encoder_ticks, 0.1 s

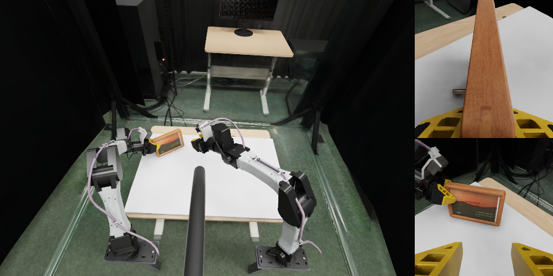R joints 39 108 87 -5 -7 -3, 426 66 263, 61 67 -42, 73 -68 -2, 39. L joints 16 128 86 -18 66 41, 500 298 104, 45 -81 -37, -78 -56 27, 22. Camera -117 21 914, 64 0 -76, 3 -100 3
2492,3274,3039,1994,1963,2016,39,2232,3508,3029,1842,2797,2512,22

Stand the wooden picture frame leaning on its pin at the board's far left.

2487,3256,3042,1992,1967,2010,40,2238,3523,3024,1843,2834,2508,0
